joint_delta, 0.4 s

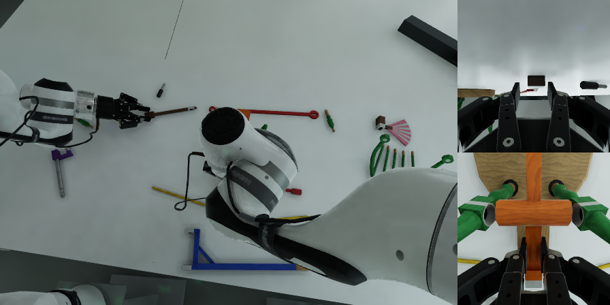R joints 37 11 12 -120 -15 135 65, 393 36 92, 13 -2 -99, -7 -100 1, 17. L joints 10 30 0 -115 -77 116 -39, 618 365 21, 29 -82 -49, 94 34 0, 42. Camera 140 8 756, 45 5 -89, 14 -99 1

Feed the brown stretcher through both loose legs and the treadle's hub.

R500500500500500500500483 L495505501505499508499501
